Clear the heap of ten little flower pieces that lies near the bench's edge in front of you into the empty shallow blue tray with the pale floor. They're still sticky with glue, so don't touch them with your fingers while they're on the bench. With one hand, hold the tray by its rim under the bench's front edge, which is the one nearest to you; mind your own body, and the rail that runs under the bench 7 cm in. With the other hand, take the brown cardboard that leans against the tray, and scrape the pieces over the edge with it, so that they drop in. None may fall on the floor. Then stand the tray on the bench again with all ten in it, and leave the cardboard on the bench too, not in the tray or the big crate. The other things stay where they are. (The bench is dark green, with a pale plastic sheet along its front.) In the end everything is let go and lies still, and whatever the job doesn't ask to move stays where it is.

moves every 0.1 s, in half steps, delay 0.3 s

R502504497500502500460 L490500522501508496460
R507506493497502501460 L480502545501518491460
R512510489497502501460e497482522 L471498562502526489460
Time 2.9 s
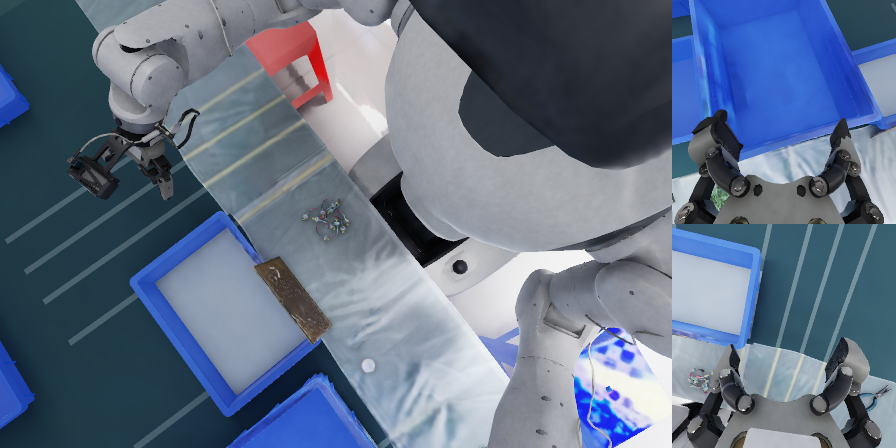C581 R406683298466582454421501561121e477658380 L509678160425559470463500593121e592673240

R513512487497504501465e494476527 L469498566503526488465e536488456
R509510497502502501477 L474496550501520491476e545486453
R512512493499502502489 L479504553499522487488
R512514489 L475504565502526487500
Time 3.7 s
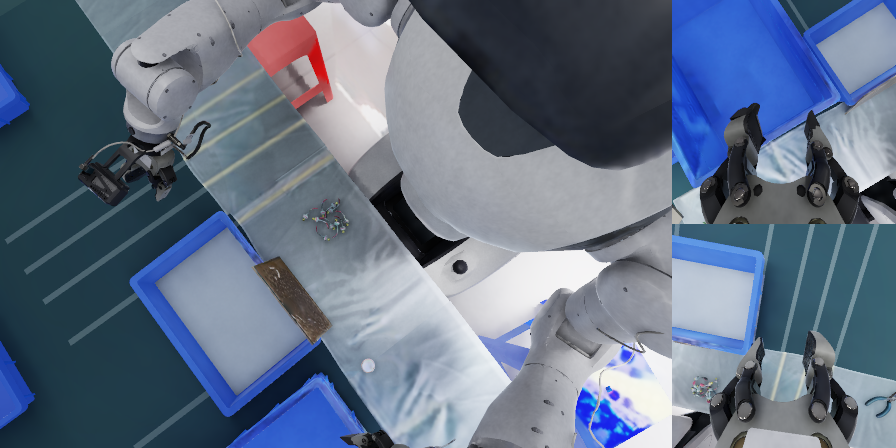C581 R409687293463580453424503565055e478656384 L500678181429570494491500600055e598670229

R519516486497504501500 L476498551502520489500e499476447
R518516483496506499500 L472500561502526487500e498468434
R518514483 L480502549499522490500
R517514485496504499500e506504502 L479502551501522491500
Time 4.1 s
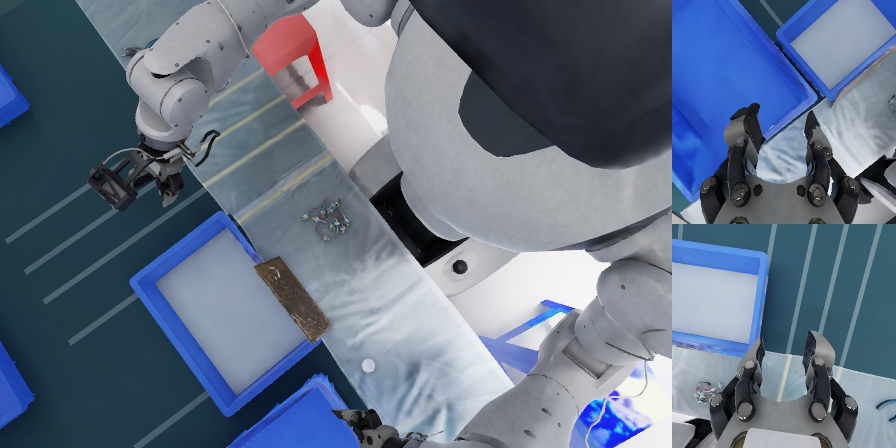C581 R411689292459578453427502568055e479656385 L495678192434575506506498600055e598667220

R515514484494506501500e509506501 L475504560502524487500e471474450
R517516489 L476500551502520489500e480466444
R516514487497502501500 L478500548500522488500
R516514482496504502500 L474502557502526487500
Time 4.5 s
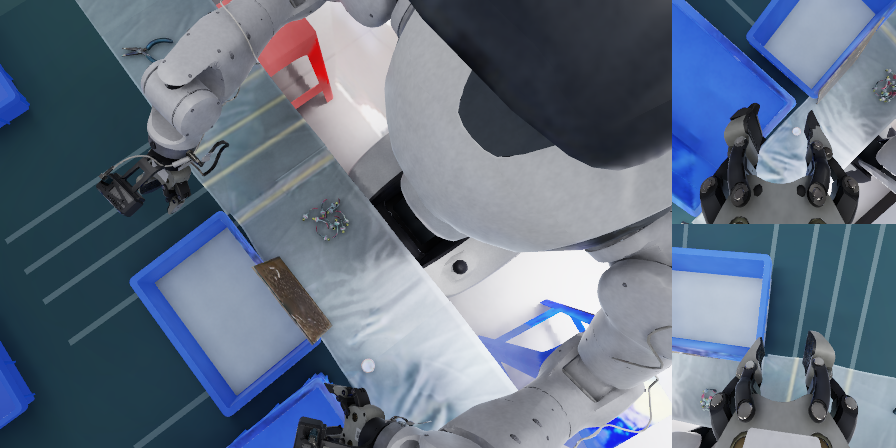C581 R413691289457577452429505570055e480658384 L490679204443580517522495597055e595662211

R518514483496504499500 L475498553501520491500e464470460
R520516484496504499500 L477500550501520491500
R517516485496506502500 L474502557500526488500
R519516486 L476500551502520489500e454464465
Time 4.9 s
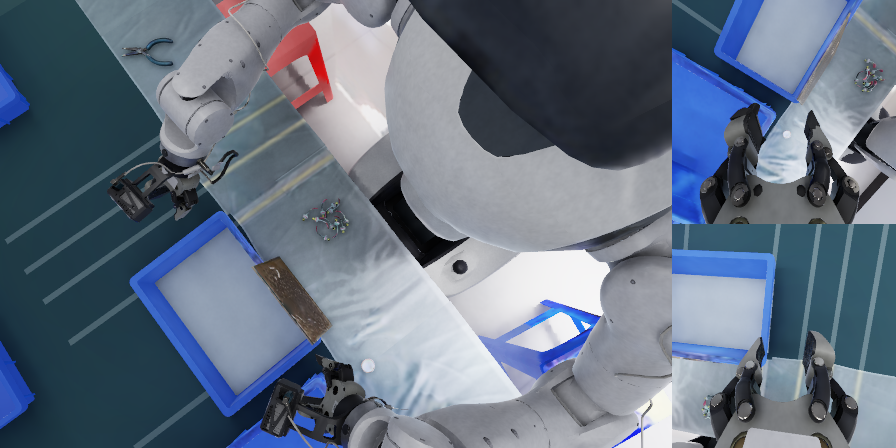C581 R415693286455575451431505572055e482659383 L487679214451583525535492593055e589658204

R518514483496502499500 L478504548500522488500e447460468
R519516482494506501500 L477512554502528487500
R516514487 L481508540501520491500
R519514486497502498500 L483516534502520489500e452468485
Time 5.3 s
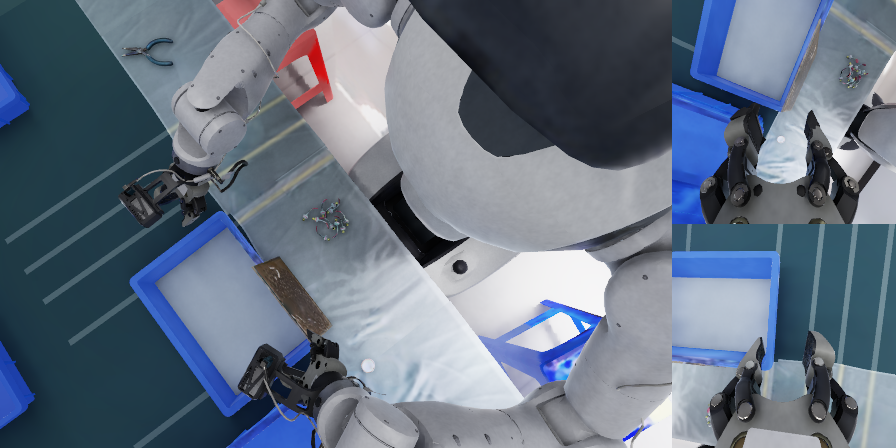C581 R418696284453573451433506574055e485662382 L482679225463587534549487586055e578651197

R514512485496504499500 L481526536502526487500e444464487
R515512488 L486520525499518490500
R513510492 L491522518501516491500
R507508493499502502500 L492530512501516491500e467476495
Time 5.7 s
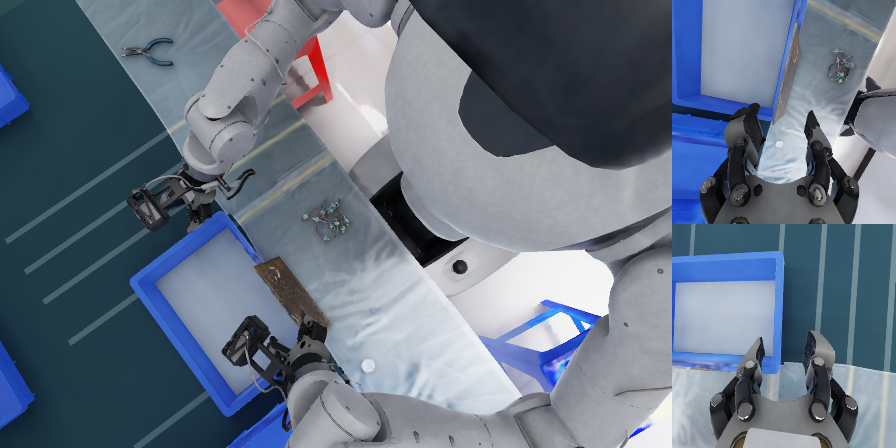C581 R421698281450571451436508576055e487664381 L478683234477588541562481576055e569646195

R510508492 L493530514501516491500e465468491
R509510494498502499500 L496524507500514493500
R508506495 L495520504500510493500
R507506497 L497516505501508496500
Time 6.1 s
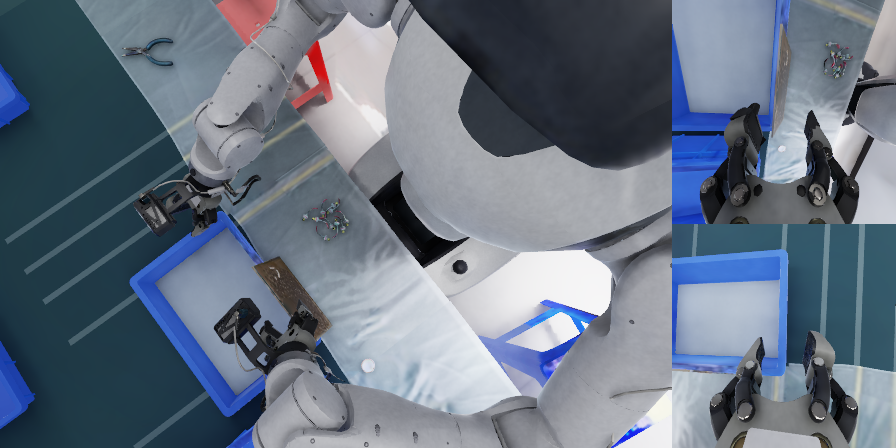C581 R422699279450571450437508577055e488665380 L476687237485589544568477569055e562642195

R505506496498502499500 L497512505501506496500e484468487
R505506496 L498512503501506496500e485460483
R505506496 L499512494498506496500
R504506498 L499512497
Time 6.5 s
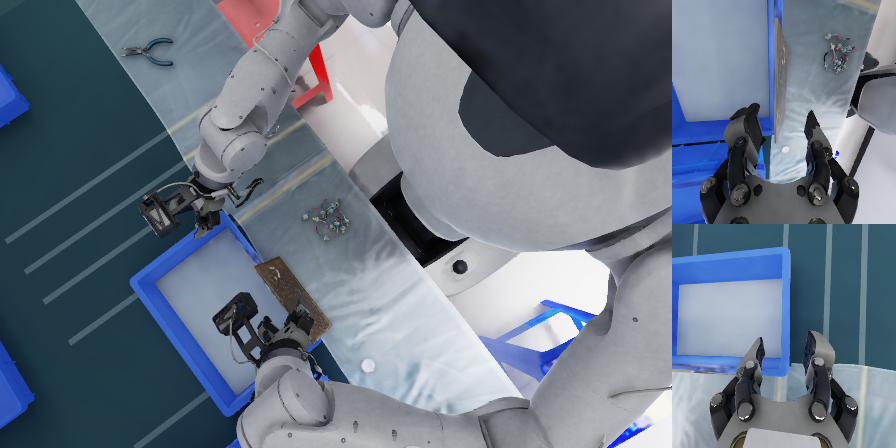C581 R423700278449570450438510577055e489665379 L475691239492588546573474563055e557639195

R504504498 L499512504499504497500
L499508504e486466488
Le490466486
L502500489
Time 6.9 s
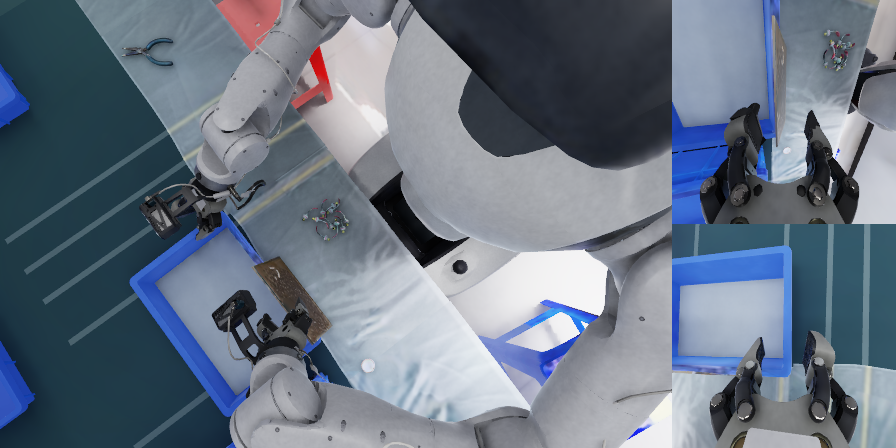C581 R424701278449570450438510578055e490666379 L475693238495589545574473562055e555635193

L502502494
hold
hold
hold
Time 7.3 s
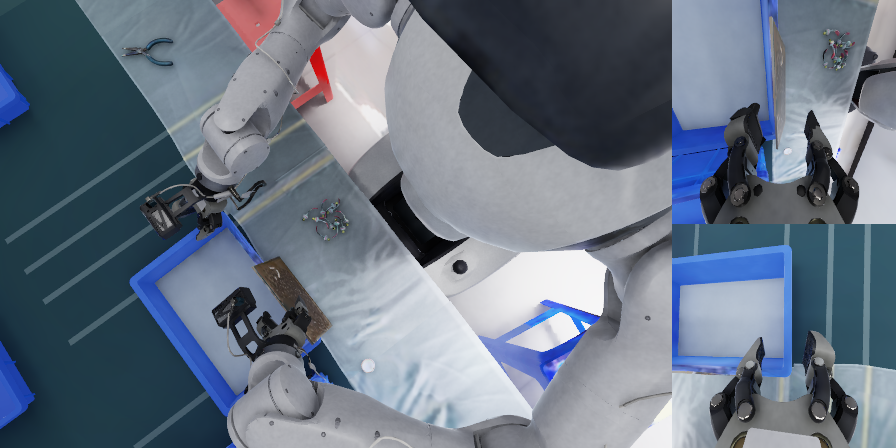C581 R424701278449570450438510578055e490666378 L475693239496589545575473561055e553632192

hold
R489516491 L500514507
R479532481 L500530514
R477544480 L500540522
R479548484 L502542523e491500506
R484550487 L500540522e490498505
R484550487 L502540516
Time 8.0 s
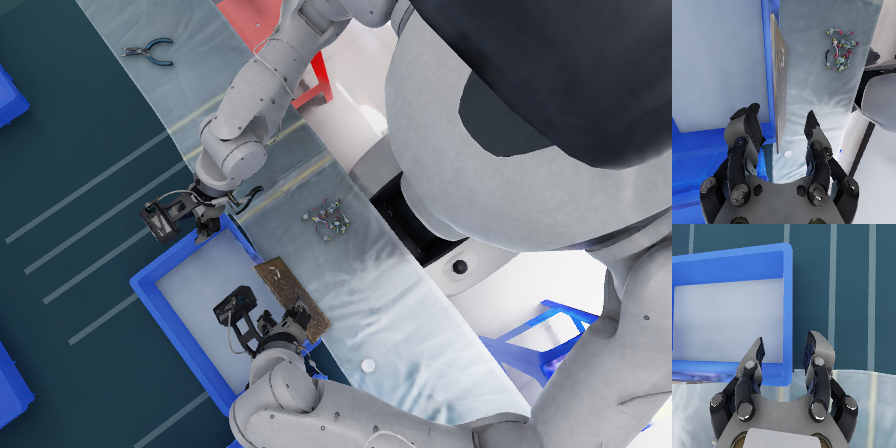C581 R421705276449570450438510578055e490667376 L475697240496589545574473561055e553632193

R491530492500500500460 L501522510500502500460
R497510498500502500460 L503510507501502498460
R498498499499500502460 L499502502500500500460
R499498497500500500477 L501500503500500500476
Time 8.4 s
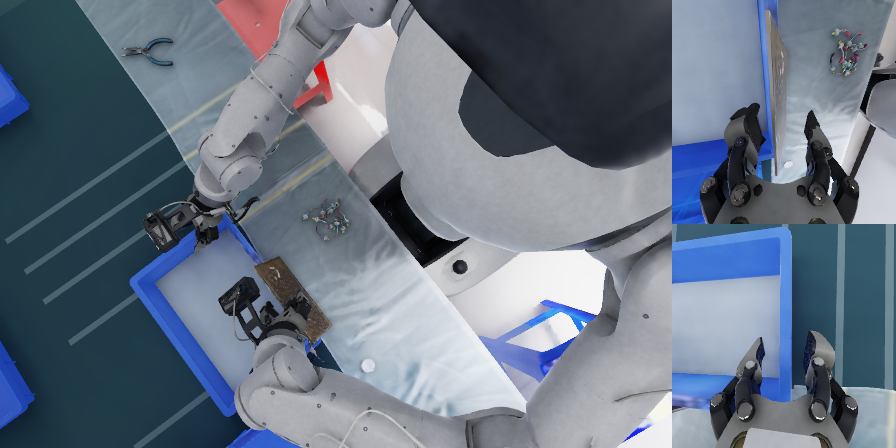C581 R418715273449571451438510578043e490669372 L475705244496589545575473561043e551633194

R500498500500500500484 L501500503500500500490
R500498500500500500485
R500500500500500500485
hold
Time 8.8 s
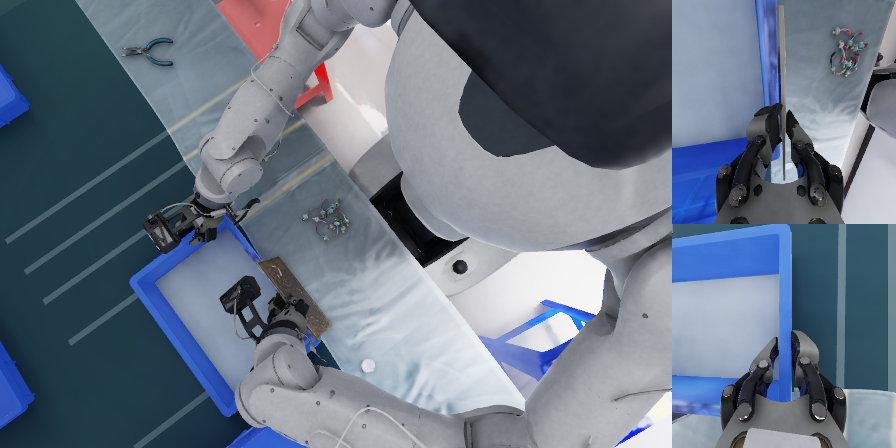C581 R418715273449570451438510578016e490669372 L475705244496589545574472561003e551634195

R491492511 L504472505
R481486521 L508442510
R474478529 L502422511499502504498
R474476529 L498422511
R475476527499498502490 L497422512e495452482
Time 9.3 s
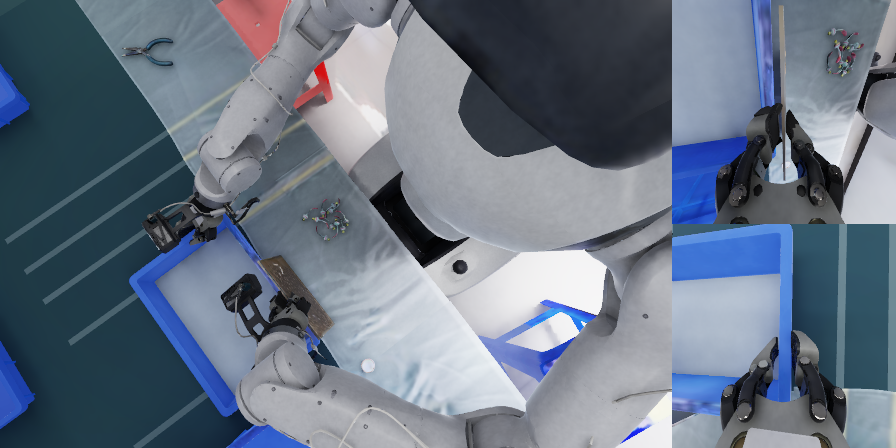C581 R418715274449571451438510578016e490669372 L476702245497589545574472561003e551633194

R484482518 L497446508498502503498e494454484
R484480518498498499490 L496450507495502504498
R484478518499496497490 L497446512495502504498
R479474522500496500490 L492440516497504505498
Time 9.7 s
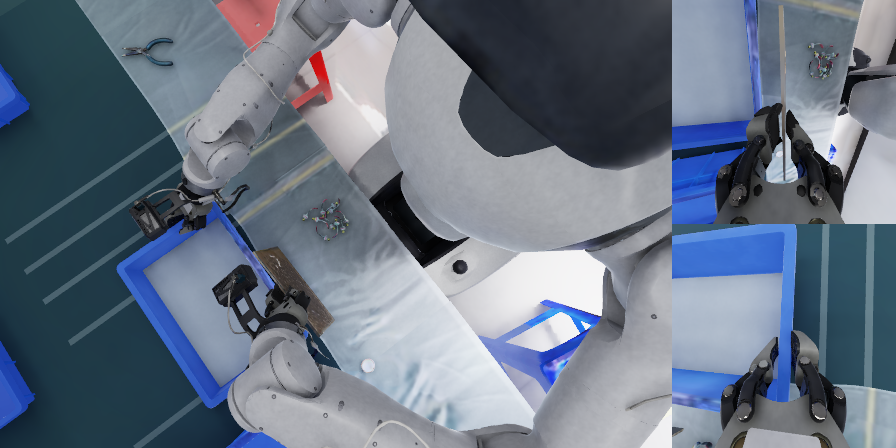C581 R413711280449570450438510578016e488667376 L476686248495589545576474560003e551625191

R482478517 L491448513e488452492
R489484510 L495466508e493452493
R492488509498498499490 L496474502498502503498
R493488507 L498478503
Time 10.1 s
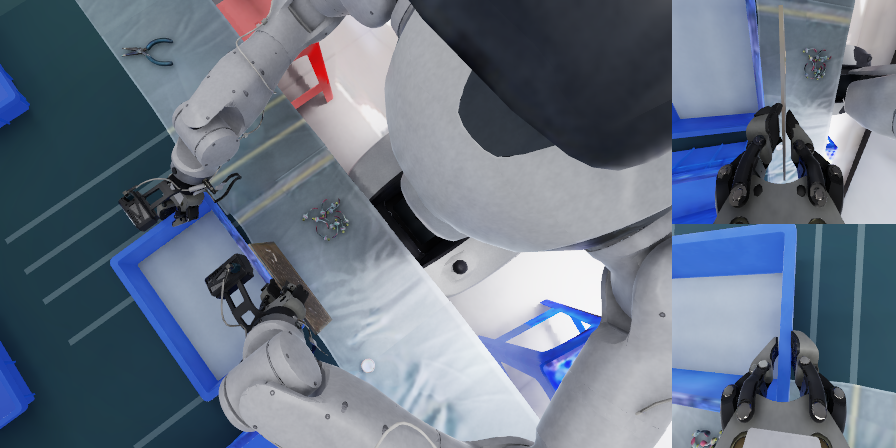C581 R410708283452571449436512576016e487665378 L475676251495590544577476559003e550619189

R490488508 L497476505
R494490506 L497478505499500502498e495466497
R495490504500498500490 L497482505e495462497
R495490504 L498486499
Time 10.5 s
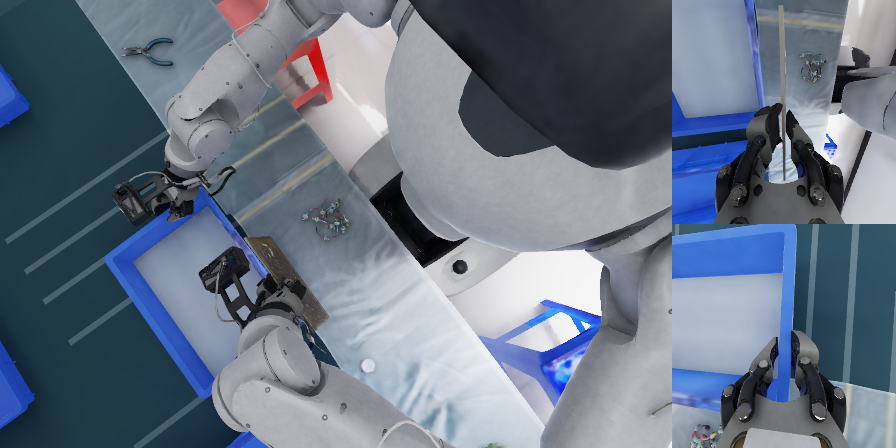C581 R409706284453571448436513575016e486664380 L475673252494590543577477559003e548614189

R493490503 L497488501497500501498
R493490503497498501490 L498488503
R493490503 L499488504
R492492505 L499490502e498472499
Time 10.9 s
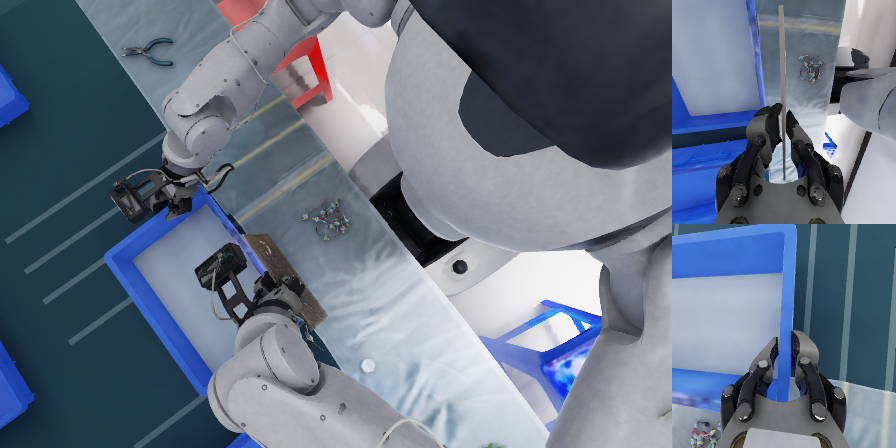C581 R409706285454572448435513575016e486663380 L474669252493591542577478559003e548608189

R496496502 L499492502e498474499
L499496497
hold
hold
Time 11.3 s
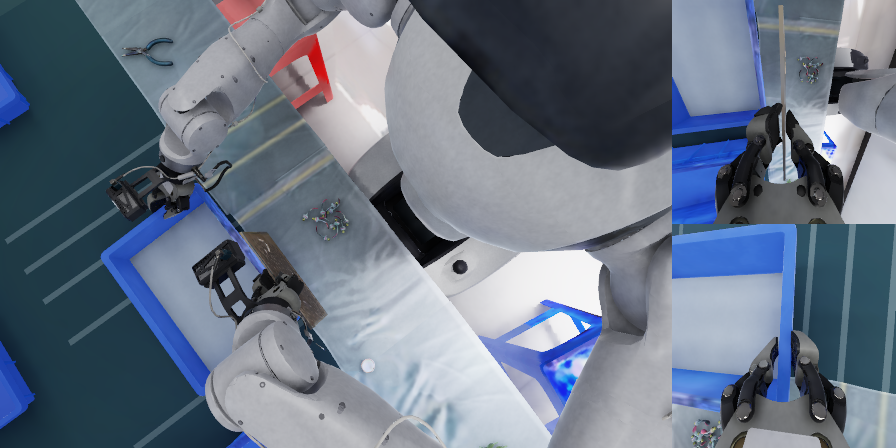C581 R408704286454571447435513574016e486663381 L474668253493591542578479559003e547606189

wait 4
R510500528
R520500556
R523504570
R525504571 L499500502
R526502574 L501500503e500484500
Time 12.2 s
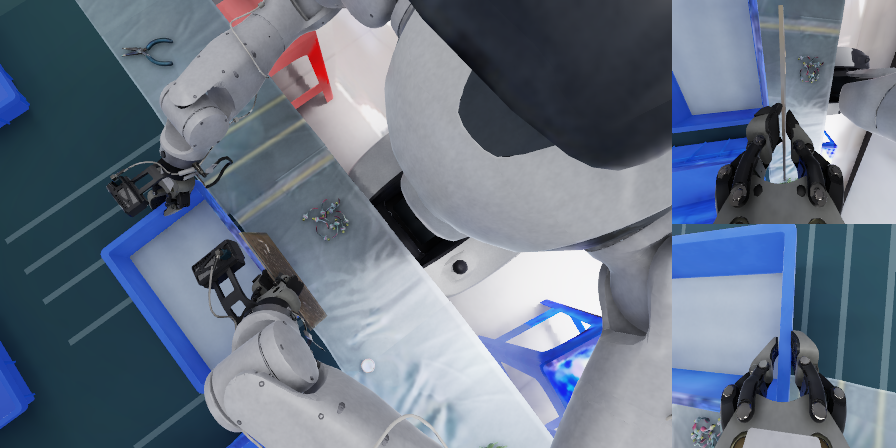C581 R410704290454570446434514574016e488661385 L474667253493591542578479559003e547605189

R527504575503502499490 L501500503e500482500
R528506574 L499500502
R529506572 L498500506
R527506572 L500500507
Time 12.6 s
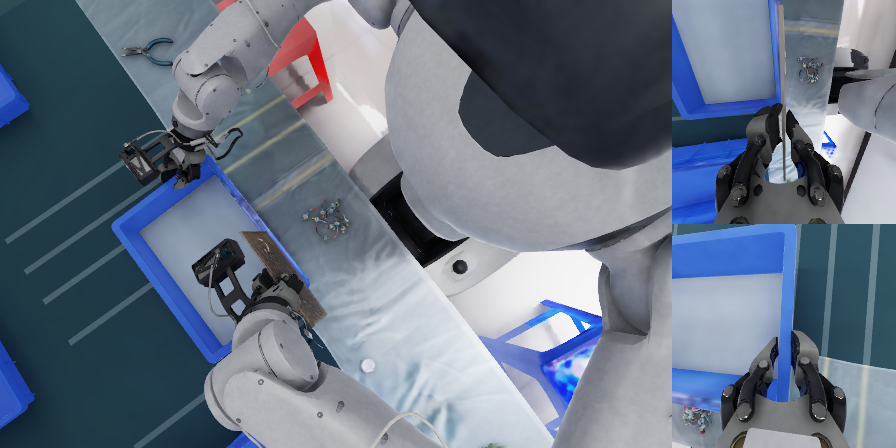C581 R414704304453570447435513575016e497656396 L474667253493591541578479559003e547604189

R528506574 L501500506
R527504575501504498490 L500500507
R528504574 L500500507
R528506574 L500500507
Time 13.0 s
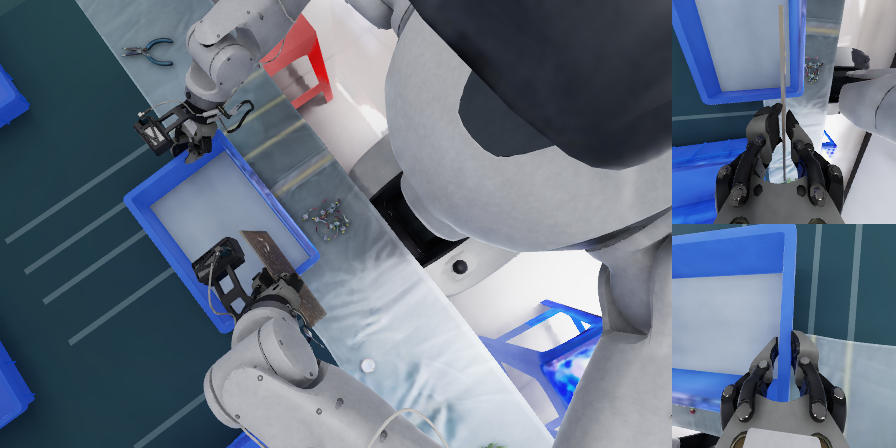C581 R419704318453571447434513574016e507650403 L474667254493591541578479559003e546603189

R528506574 L500500507e499486502
R527506575 L499500509e497486501
R528504574500504500490 L500500507
R530504575 L501500510
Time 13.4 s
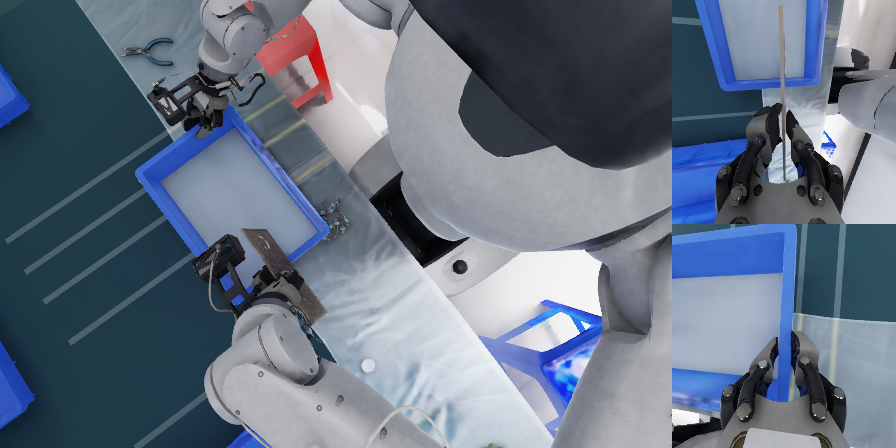C581 R424704332453571447435513575016e519644407 L474667255493591542578478559003e546603189

R531506573 L501500510
R531506573 L501500510
R535506575 L501500510
R536506573 L501500510
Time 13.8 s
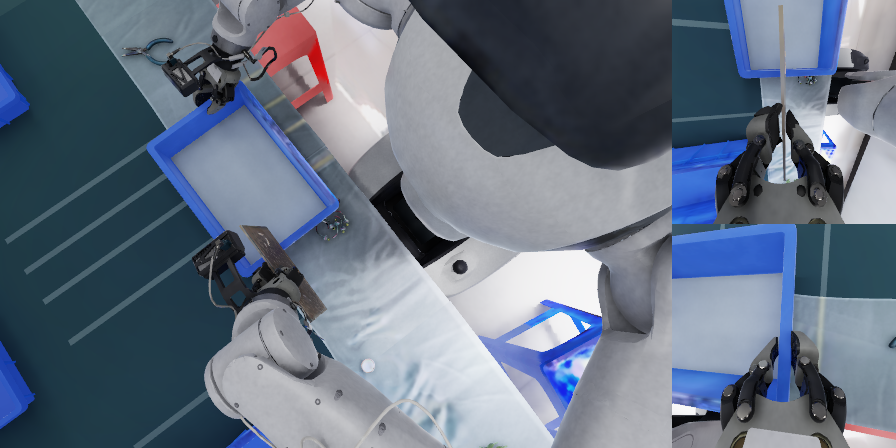C581 R429703343452570447435512575016e529640408 L474667256493591541578479559003e545601190

R539506571501506498490 L501500510
R543504569 L500500512
R546506568 L500500512
R549506568 L500500512
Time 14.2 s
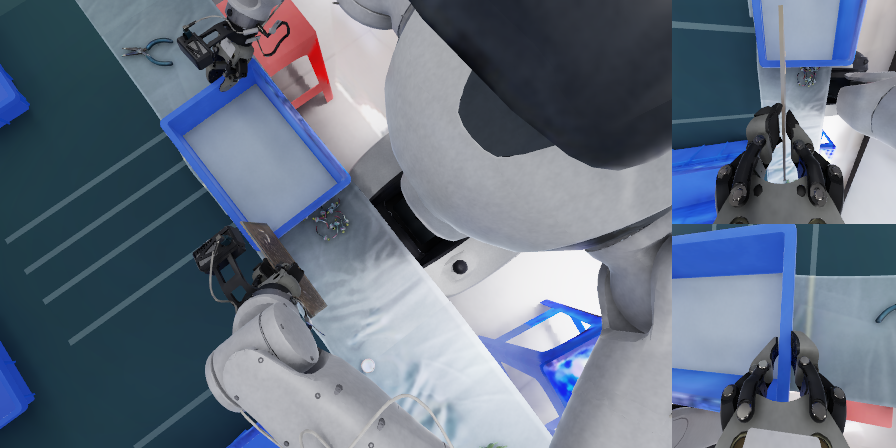C581 R435704356452570447435512575016e538634408 L474667258493591541578479559003e545601190

R550506566 L501500510
R551506564 L500500512
R553506561e545484475 L500500512
R557504559e546484473 L500502512
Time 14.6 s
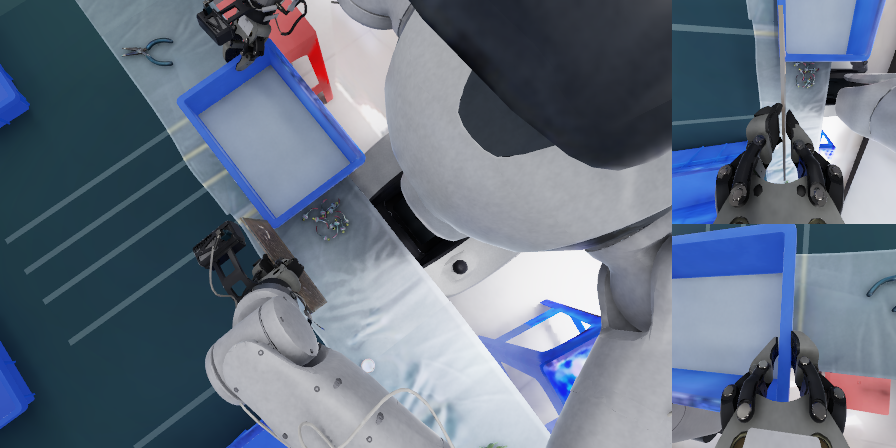C581 R445703370452570447436512576016e548628405 L474668260493591541578479559003e544601191

R557504556 L500502512
R559504555 L501506513
R563504553 L501510513
R564504552 L502512511
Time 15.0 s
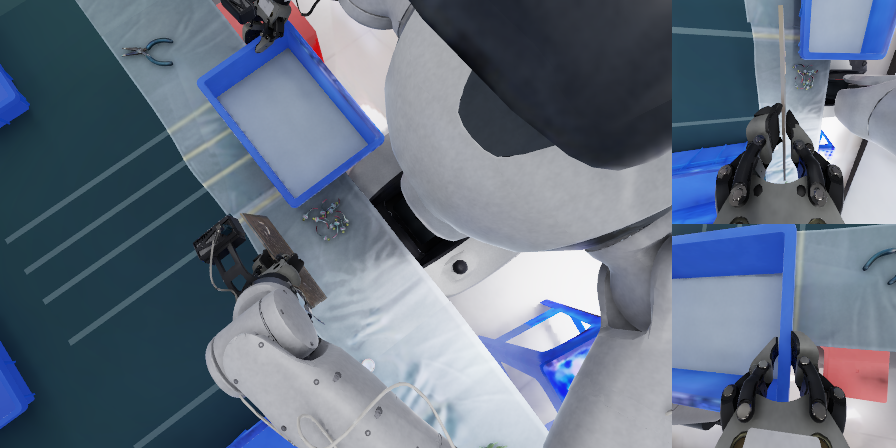C581 R455704380452570448436512576016e556625401 L474668262493591541578479559003e543602191

R564504552 L501512510
R564504552e522466488 L501514510
R563504550e516460494 L501516510
R566516548 L501518510
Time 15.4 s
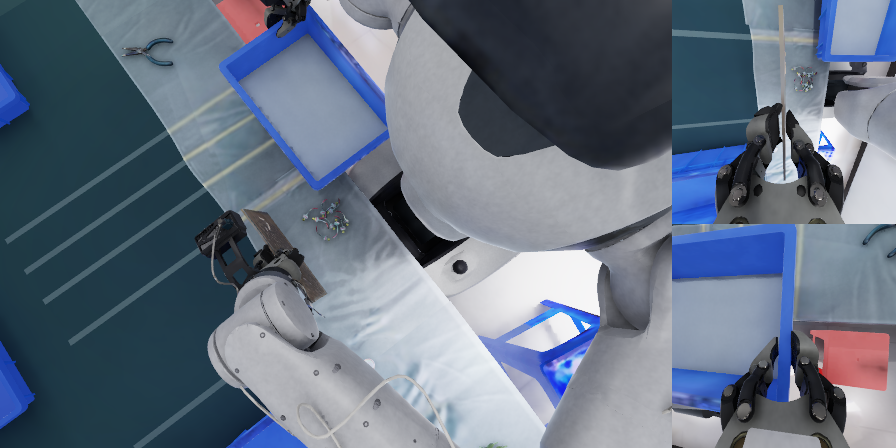C581 R465704388452570448436512576016e562622397 L474669263493591541578479559003e542602192

R565524547 L500518512
R563526546 L500518512
R559538541 L501520510
R554550535 L501522510
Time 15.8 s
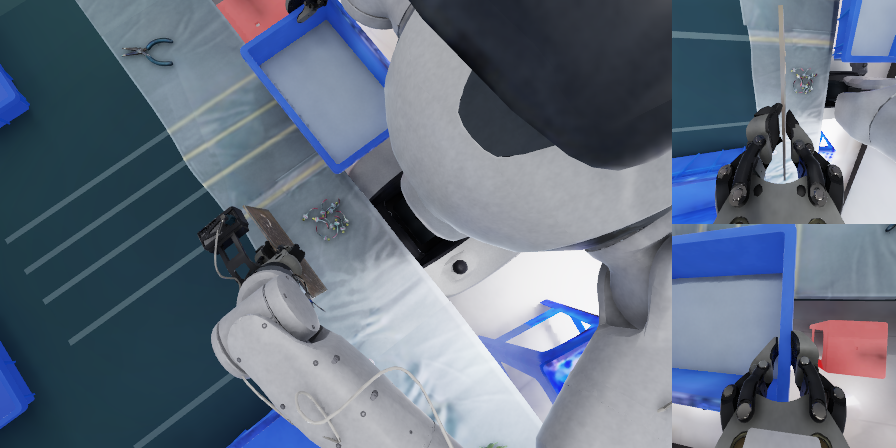C581 R476705397451570448436511576016e565617396 L475672265493591542578479559003e541603193

R547554531e480498520 L501522510
R535560523e470500528 L501524510
R537570520 L500524507
R532572516 L500524507
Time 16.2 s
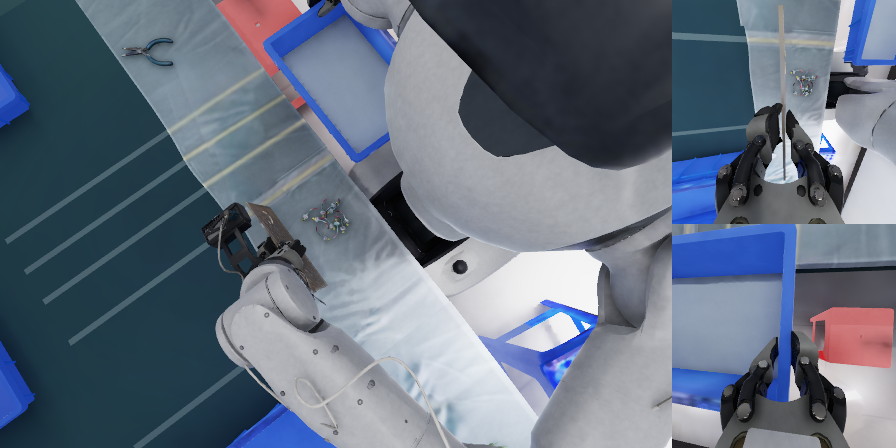C581 R486712405450570449437511577016e564617397 L475675267493591542578479559003e540605194

R514574507 L499524509
R503576499e460538521 L501526510
R496576495e455536521 L502526508
R492572487 L500526507
